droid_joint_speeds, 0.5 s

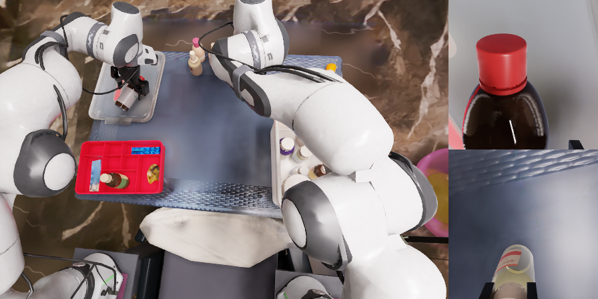R joints 12 49 12 -70 -10 118 33, 713 -101 111, 0 0 -100, -18 -98 1, 26. L joints -4 57 -2 -66 18 103 8, 671 352 32, -30 30 -91, -39 -90 -17, 88. Camera 264 -94 862, 24 6 -97, 9 -100 -4

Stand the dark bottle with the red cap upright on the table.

[0.00, -0.01, 0.00, -0.01, 0.00, 0.00, 0.00, 1.00, 0.00, 0.00, 0.00, 0.00, 0.00, 0.00, 0.00, 0.49]
